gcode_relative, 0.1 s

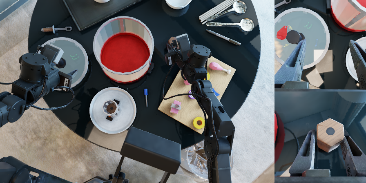R 609 4 34, 67 55 -50, 64 -77 1, 35. L 352 298 202, 64 -6 -76, -9 -100 0, 64. Camera 239 19 960, 15 6 -99, 34 -94 0

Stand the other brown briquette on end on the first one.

T1 G91 G1 X-0.1 Y0.2 Z-0.4 A0.0 B0.0 C0.0 S8.7
T2 G91 G1 X0.0 Y0.0 Z0.0 A0.0 B0.0 C0.0 S65.2
